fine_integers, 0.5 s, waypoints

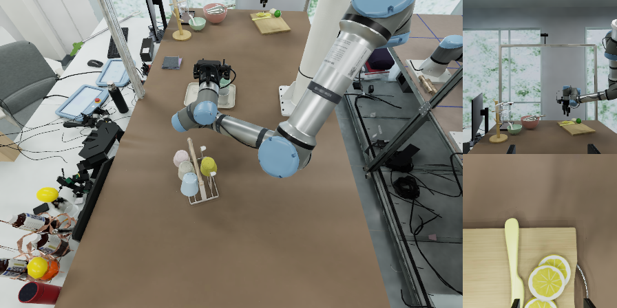R 199 -1055 104, 0 -1 -100, 27 -96 1, 70. L 487 243 433, -1 -100 0, -100 1 0, 83. Camera 387 1109 1013, 2 -57 -82, -100 -4 1
19860,-105539,10448,31041,4282,23,6975,48716,24348,43330,11972,-12187,12010,8251

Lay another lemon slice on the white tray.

19981,-105279,3403,30956,5196,27,7021,48706,24335,43349,11973,-12188,12008,8228
